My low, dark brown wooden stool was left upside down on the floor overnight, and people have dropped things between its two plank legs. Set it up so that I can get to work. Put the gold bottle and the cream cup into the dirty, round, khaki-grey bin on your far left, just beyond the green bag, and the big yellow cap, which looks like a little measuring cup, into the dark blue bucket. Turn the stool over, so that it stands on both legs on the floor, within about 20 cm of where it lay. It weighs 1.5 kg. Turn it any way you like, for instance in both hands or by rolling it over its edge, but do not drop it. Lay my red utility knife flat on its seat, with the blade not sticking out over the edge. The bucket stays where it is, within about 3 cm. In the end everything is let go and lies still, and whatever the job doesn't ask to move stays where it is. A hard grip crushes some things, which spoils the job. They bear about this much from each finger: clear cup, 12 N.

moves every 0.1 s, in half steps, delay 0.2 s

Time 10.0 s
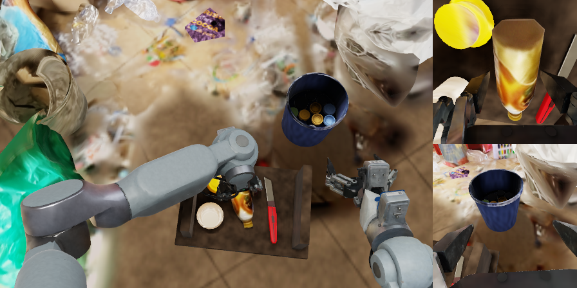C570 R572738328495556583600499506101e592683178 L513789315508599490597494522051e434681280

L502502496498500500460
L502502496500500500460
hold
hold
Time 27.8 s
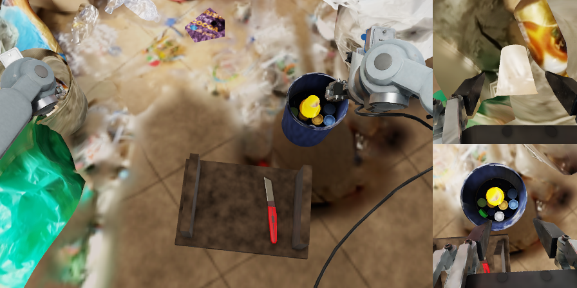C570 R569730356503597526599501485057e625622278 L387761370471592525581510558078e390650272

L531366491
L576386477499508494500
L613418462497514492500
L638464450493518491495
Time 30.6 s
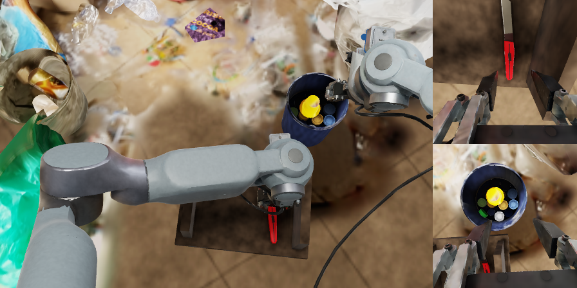C570 R569730356503597526599501485057e625621278 L532769304505600493600495501044e442670294

L500510498
hold
hold
hold
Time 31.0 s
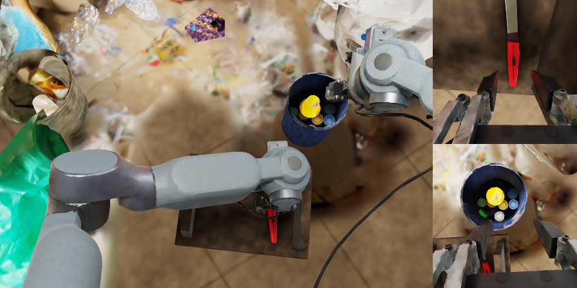C570 R569730356503597526599501485057e625621278 L532776303504600493600496501043e445673292

hold
L502526500
L502552498
L497564492
L495562492
L497550494
L495542494
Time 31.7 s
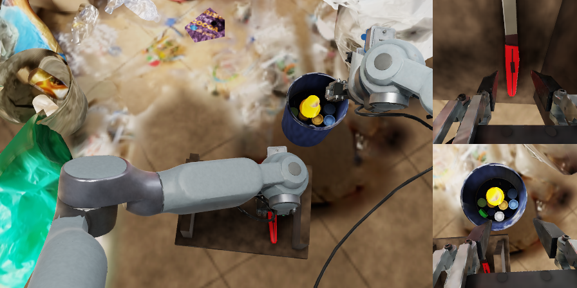C570 R569730356503597526599501485057e625621278 L533786303505600493600495501043e447676290

L498524498500500500460e505514486
L498510498500500500460e499510488
L498502498500498500469
L496500500500498500480
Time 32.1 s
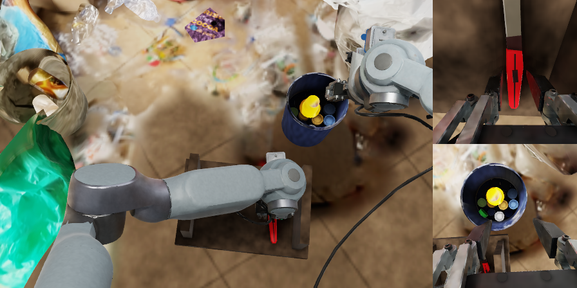C570 R569730356503597526599501485057e625621278 L533791302505600493600495501026e450678288

L496500500500500500480
L496500500500500500480
hold
hold
hold
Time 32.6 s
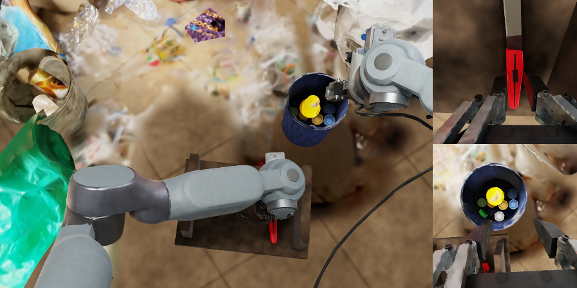C570 R569730356503597526599501485057e625621278 L533791302505600493600495501021e448678288

hold
L498466502
L496432504
L503384512
L505354514
L490344519
Re497486506 L470348523
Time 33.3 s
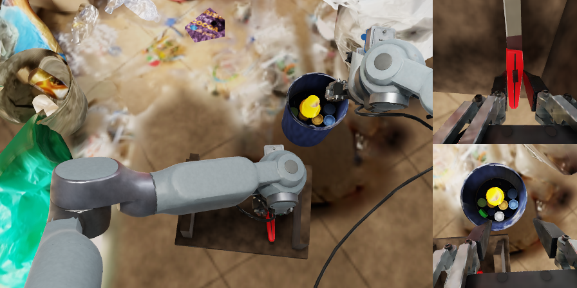C570 R569730356503597526599501485057e625621278 L530776303503600492600497502021e442674290

R473502484e491490511 L422386531502496498490
R447504468 L391420538502492498490
R400512440498498504500 L363456540502492500490e376436483
R377516424498498504500 L363470540502492498490e381434470
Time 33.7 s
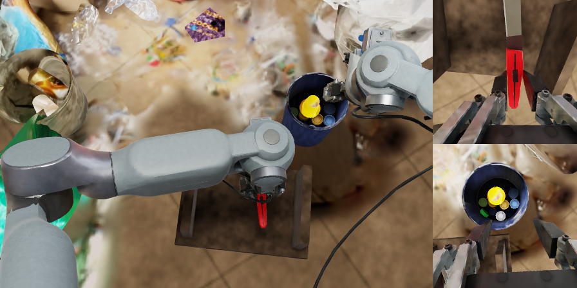C570 R566730354503596527599501484057e624621280 L518751308505600492600495504021e427664294

R362516416496496504500 L357478539502492500490
R360516416497496506500e452558528 L357480539502492500490
R364516417499496506500e446568527 L361476540500492500490
R362516414497496506500 L357476541500490500490
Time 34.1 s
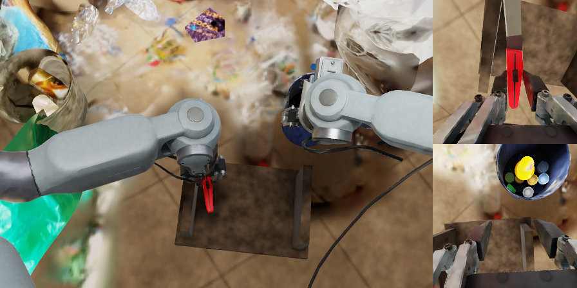C570 R539732339501597526599503485057e614627287 L485745316505600493599495511021e401650285

R362514416496496504500 L357478545502490500490
R367514419498498504500 L353482545502490500490
R367518419498498504500 L361482542502490500490
R369518419498496504500 L363482542500488500490
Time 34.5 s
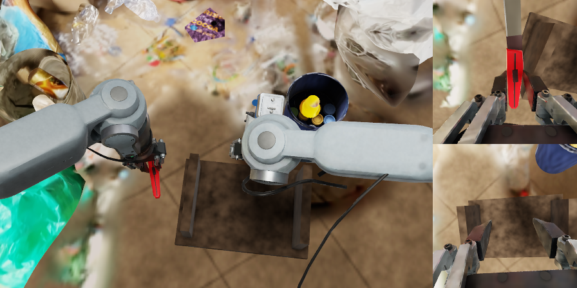C570 R511735322497597525599506486057e599639293 L455741324506600493599495516021e386639273

R386550440 L402486533500492500490
R406584458498498502500 L432490526502494502490
R450588484 L475494512
R484576505 L489496507
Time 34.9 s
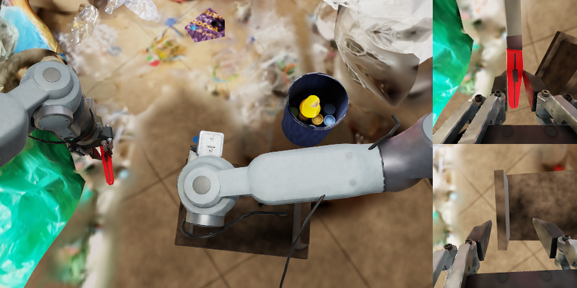C570 R485744309493597524599510489057e580648297 L434739329506600494598495522021e379633265

R503542514e495530486 L501496506
R504516504e501518490 L502498504
L500498504
R504502502 L500498504
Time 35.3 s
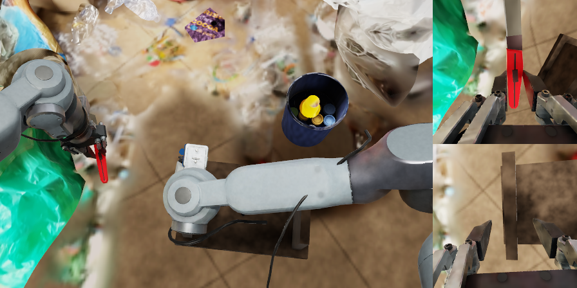C570 R483753310494597524599509488057e574655295 L433738330506600494597496522021e379632265

R504504502 L500498504
R504502502
hold
hold
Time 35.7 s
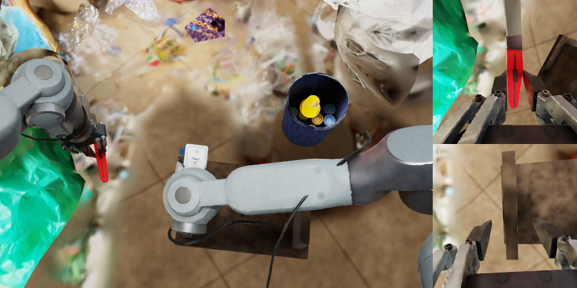C570 R483753310494597524599509488057e575655295 L433738330506600494597496522021e379632265

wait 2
R499526506
R497552512
R497574512
R495582516e483556465
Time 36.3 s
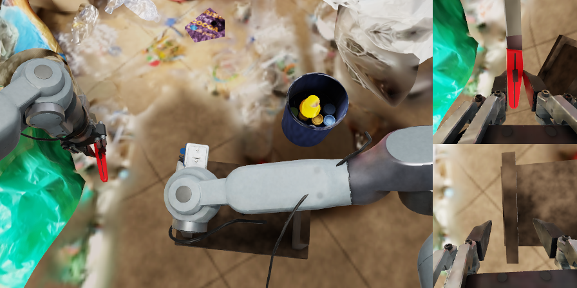C570 R483756311493597524599510488057e574657294 L433738330506600494597496522021e379632265

R497576516e485560461
R499568508
R495550510
R497540508
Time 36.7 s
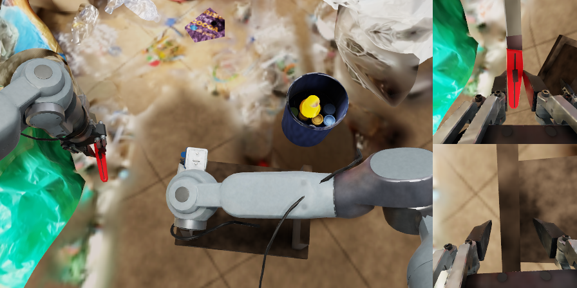C570 R482773314494597524599509488057e571666288 L433738330506600494597496522021e379632265

R498522504500500500460e494524480
R498508500500500500460e499518484
R498502496498502500460
R500500500500502500473
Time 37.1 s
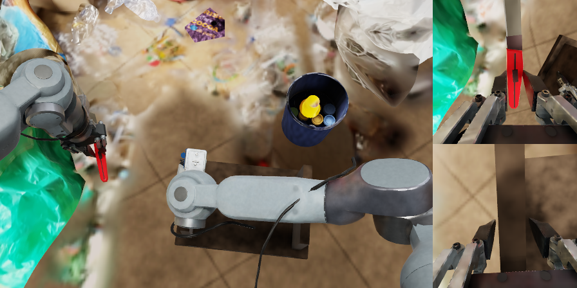C570 R482778316494597524599509488027e569669286 L433738330506600494597496522021e379632265

R498500500500500500474
R498500498500500500474
R498500500500500500474
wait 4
R498484500501500506490
R500470500501500510490
R500450502501502514490
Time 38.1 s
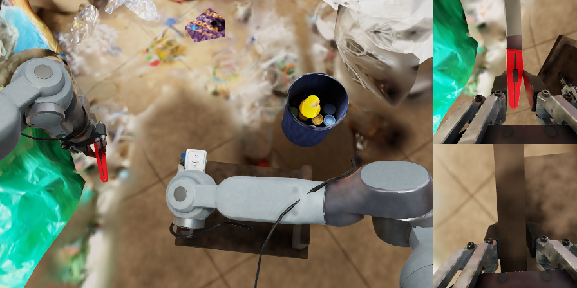C570 R482777315494597524599509488027e570670285 L433738330506600494597496522021e379632265

R498438504501502514490e551500490
R497426506503502516490e555500485
R490418503504500520476
R484408503504500528477
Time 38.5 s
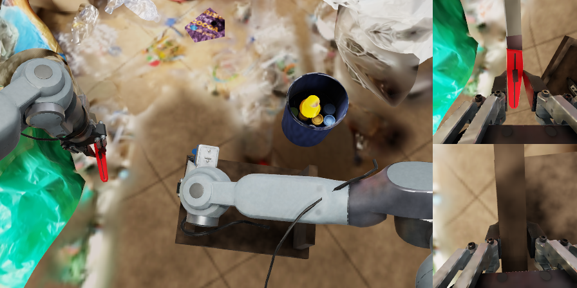C570 R485768316487596524598517486024e581669283 L433738330506600494597496522021e379632265

R480400506505500534478
R483396508507500540490
R482396506508500541490e584498451
R482398506508500543490e581502441
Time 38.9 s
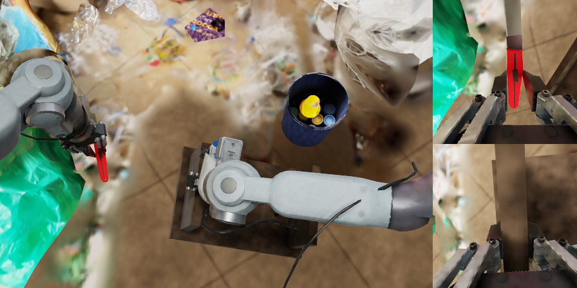C570 R486753316469591527592535485023e596666278 L433738330506600494597496522021e379632265

R482400504508502545490
R486400503508502545490
R486400501510500547490
R488406503510500547490
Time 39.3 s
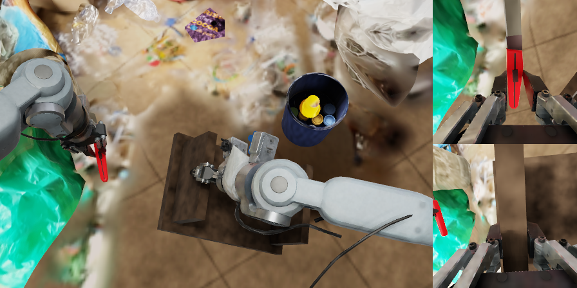C570 R487738318448580531580558485024e611665269 L433738330506600494597496522021e379632265

R490410503510502547490
R492426505510502545490e536506435
R492438503510500545490e525512438
R497452506508502545490
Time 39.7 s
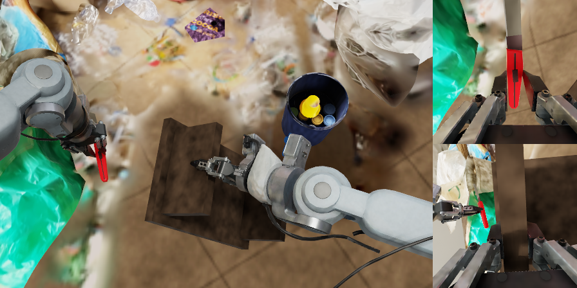C570 R487724318427558536559580488022e623663256 L433738330506600494597496522021e379632265

R501462514510504543490
R505474512510504541490
R507480509510502541490
R522492504509502539490
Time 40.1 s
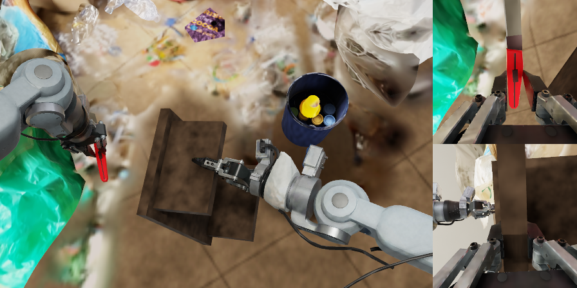C570 R487719318413530540529595493022e626666245 L433738330506600494597496522021e379632265

R534504501509502537490
R548512496507502534490
R558518495507502530490
R558516493506500526490e484524477
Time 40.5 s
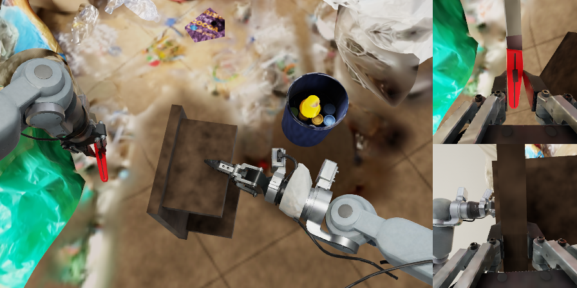C570 R495721317409505542504600498022e624670240 L433738330506600494597496522021e379632265

R552516494506500524490e480526482
R542514496504502520490
R534512497503502516490
R516504501503500508525
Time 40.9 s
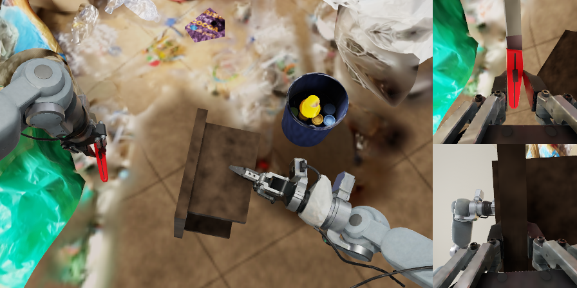C570 R506725315410488542488599502022e622674237 L433738330506600494597496522021e379632265

R502498502500500502525
R496496502500500502521
R498498502500500500506
hold
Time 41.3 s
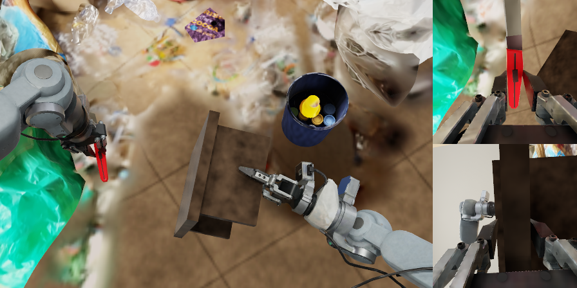C570 R508725315411484542484599503042e620675236 L433738330506600494597496522021e379632265

hold
hold
R531506487499500492500
R562512473496500482500
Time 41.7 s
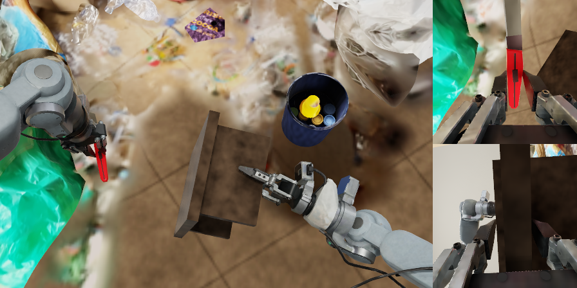C570 R508725315410484542484599503045e621674236 L433738330506600494597496522021e379632265

R581508461493500466500
R576494455490498459500
R542464470488496449500
R507444487487498441500e559392463
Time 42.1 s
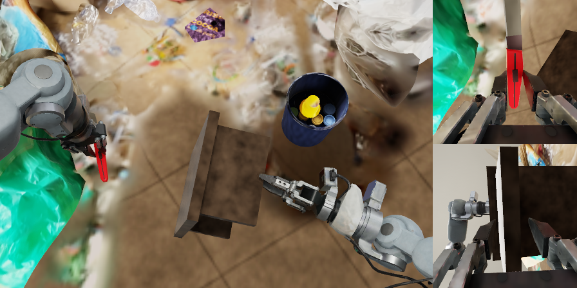C570 R524729309410508542507600497045e633660230 L433738330506600494597496522021e379632265

R478418496491496443500e538416477
R467420495491494443500
R452430502491494447500
R456448502497496466500
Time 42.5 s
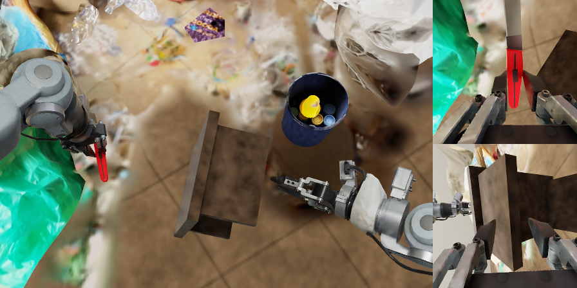C570 R527721308424553538552584486045e643644226 L433738330506600494597496522021e379632265

R446452503495496464500
R427474514487498443500
R384460526488494437500e349614728
R372466525488494433500e292578765
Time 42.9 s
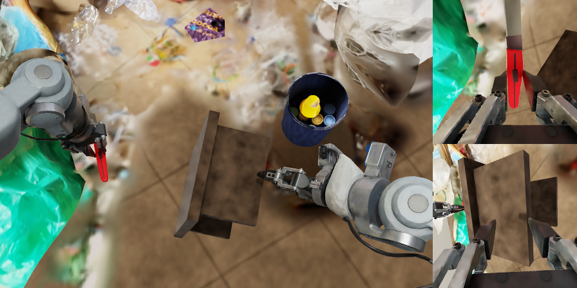C570 R518714310445577533576562481045e633648244 L433738330506600494597496522021e379632265

R372472525486496429500e255502776
R395476521489496443500e297418728
R434484524497496462500
R492504525500502480500
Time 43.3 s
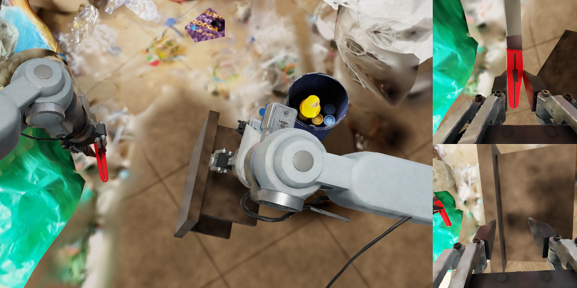C570 R494708312479595523595525480045e604655282 L433738330506600494597496522021e379632265

R499502512501500494500e485470517
R506504501e502488504
hold
hold
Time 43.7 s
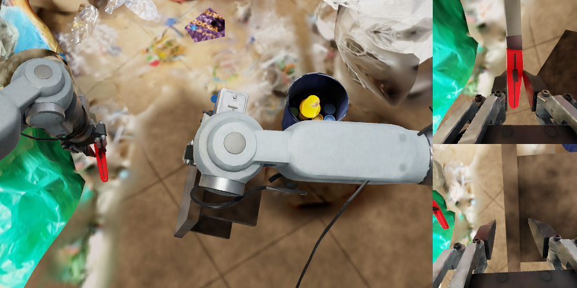C570 R493708315488597523597517480045e592643295 L433738330506600494597496522021e379632265

hold
R498524502
R494546505
R494554505e495488506
R494546505e493476513
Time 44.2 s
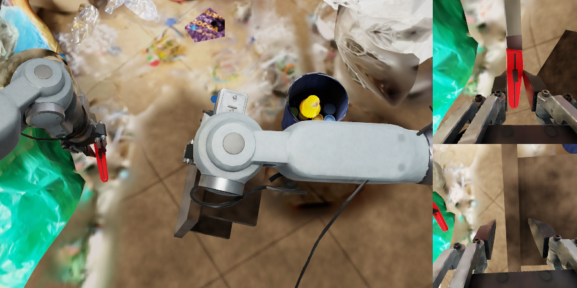C570 R493711316488597523596517480045e592643296 L433738330506600494597496522021e379632265

R501522508502500498460
R500508502500500498460
R498500500500500500467
R500500500500500500479
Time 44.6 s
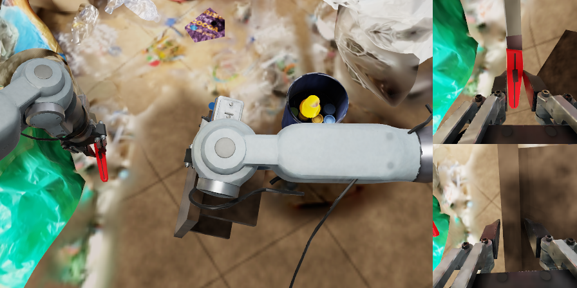C570 R492719317488597523597517480022e591642296 L433738330506600494597496522021e379632265

R500500500500500500479
R502500500500500500479
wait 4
R514496497500500504490
R526492496501500508490
R541490492503500514490
R551488488504500520490e596486452
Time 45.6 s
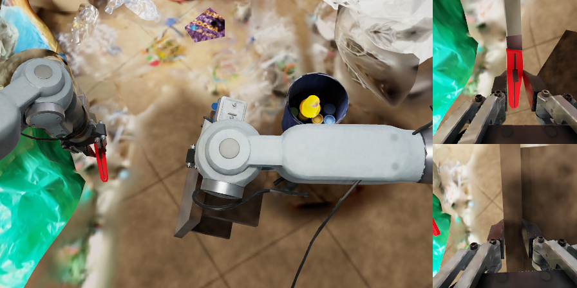C570 R493718316486596523596518480022e595641295 L433738330506600494597496522021e379632265

R565488484506500524490e618486428
R575490481506498526490
R586494478506498528490
R592498478507500530490 Le501488506
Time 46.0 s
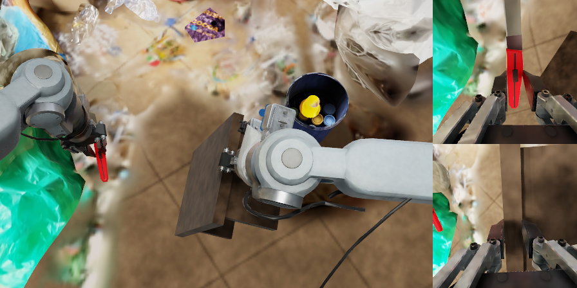C570 R505717314473593526592533480022e615639282 L433738330506600494597496522021e379632265

R598506475507502530490e612478328 Le501486506
R604514475507500532490e589466324
R608526475505500534490
R610534476505502532490
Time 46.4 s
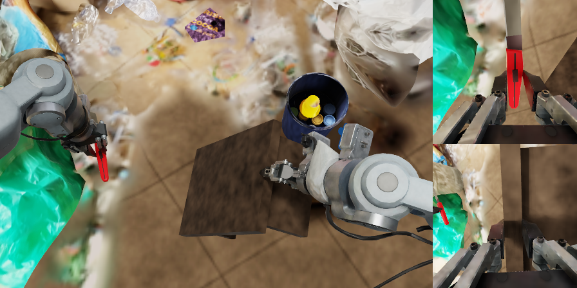C570 R528718309450581530581556484022e640633248 L433738330506600495597495522021e379631265

R610548476505502532490
R613558478505502530490
R611572478502502528490
R609582479502502526490
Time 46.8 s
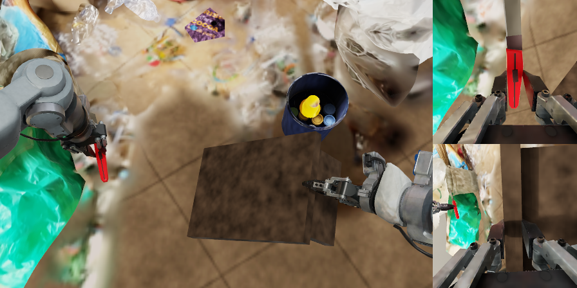C570 R546724306434567534567573487022e648625227 L433738330506600494597496522021e379631265

R603594479502502524490 Le501488506
R599602479502502522490 Le501486506
R585604481502502518490e478580528
R573604480501500516490e470592529
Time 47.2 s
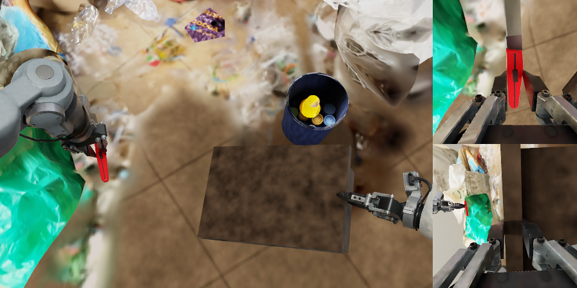C570 R567739302419546537546588491023e646631226 L433738330506600494597496522021e379630266

R559594485501500516490
R551588490501500514490
R543578490501502512490
R535572491501502510490
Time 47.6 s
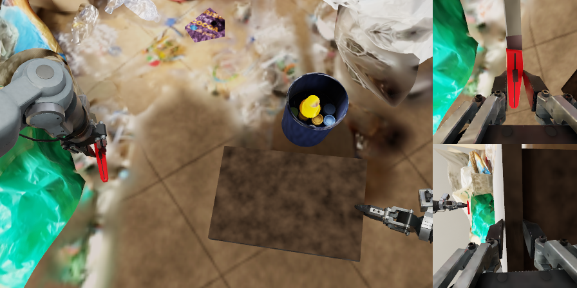C570 R578756299414533538534594494025e639648233 L433738330506600494597496522021e379629266

R526558494501500506490 L529498491
R520546496500500504490 L559498483500498500490
R512524497 L608498467500500498490
R506512499 L635498458500498498490
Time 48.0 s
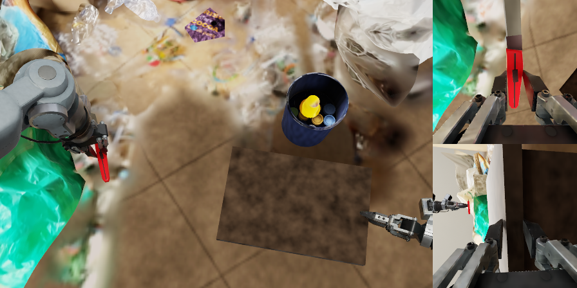C570 R583766298412527538527596494026e631662238 L437738329506600495597496524021e380630268

R500502500500500500524 L650498449
R500500500500500500524 L648498447498500498490
R500500500500500500521 L646498447
R500500500500500500507 L646498449498500500490
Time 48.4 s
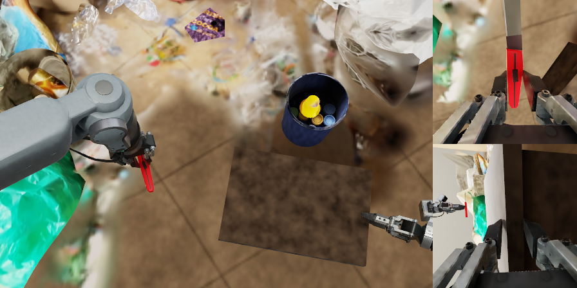C570 R584768298412527538527596494044e628665239 L465737321506600495596495528021e388636278

R521494490 L646498449e581564557
R544486480 L644498449500500498490e591568552
R564472472497500492500 L644502451500496498490
R567462468495500488500 L643506454
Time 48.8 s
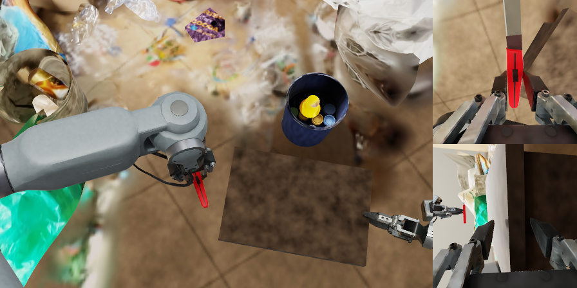C570 R587766297412526539527596495050e631662237 L494737312506600495595496530021e405647290

R554430475494500478500e579380435 L629534463
R536414479493498466500e581342417 L614560472498500500490
R518408494498498476500 L577562483
R494432497499498488500 L549552492
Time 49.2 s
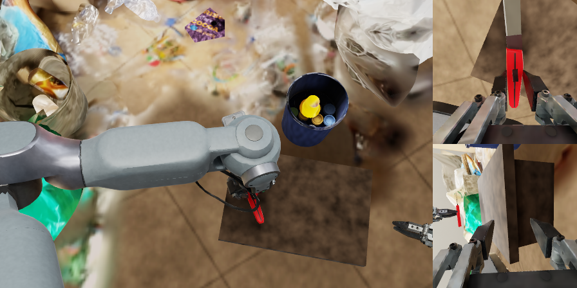C570 R604756290420546537546588489050e641646229 L521742305507600495595495531021e424657298

R484468497 L520530498
R492486501 L508510495
R492498503
R496500502
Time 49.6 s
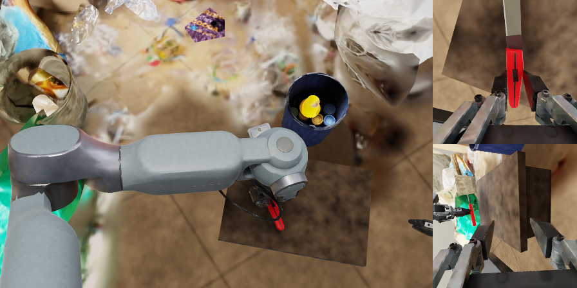C570 R604748290422551536551585489050e647631221 L528749304507600495595495531021e433662299

hold
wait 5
L496524500
L494548501
L492554497
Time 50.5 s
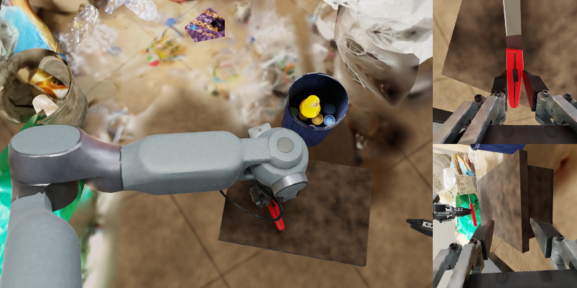C570 R603748290422551536550586489050e647631222 L528750304507600495595495531021e434662298

L496544498
L500534500
L500530498
L500518498500500500520
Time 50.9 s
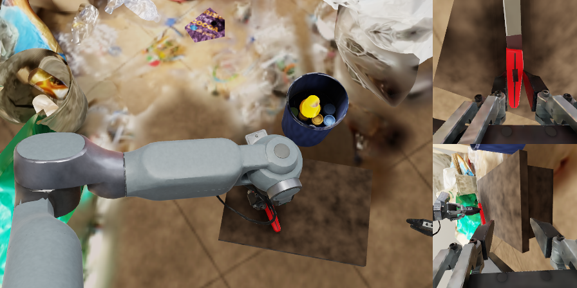C570 R603748290422551536550586489050e647631222 L527759304507600495595495531021e434665296

L500506498500500500520
L502500500500500500517
L502500500500500500506
hold
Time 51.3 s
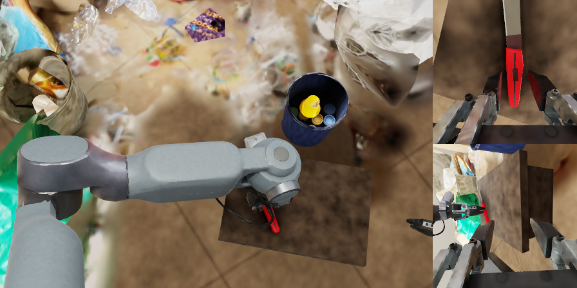C570 R603748290422551536550586489050e647631222 L527761304506600495595496531038e435666296

hold
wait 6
L495466494
L491432491
L457402496
